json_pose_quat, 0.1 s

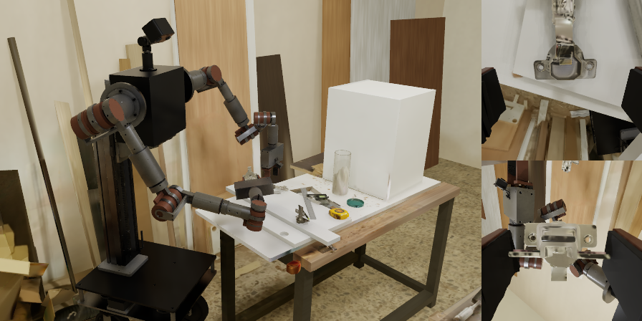R 405 -11 185, -40 91 -8, -90 -41 -13, 52. L 399 314 81, 0 0 -100, -21 -98 0, 71. Camera 941 -1617 887, -32 88 -34, 94 34 0
{"right": {"position": [0.405, -0.011, 0.185], "rotation": [0.407, -0.640, 0.358, 0.544], "gripper": 0.052}, "left": {"position": [0.399, 0.314, 0.081], "rotation": [0.002, 0.994, -0.106, 0.000], "gripper": 0.071}}

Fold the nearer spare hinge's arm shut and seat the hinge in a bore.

{"right": {"position": [0.381, 0.012, 0.163], "rotation": [0.375, -0.759, 0.294, 0.444], "gripper": 0.047}, "left": {"gripper": 0.072}}
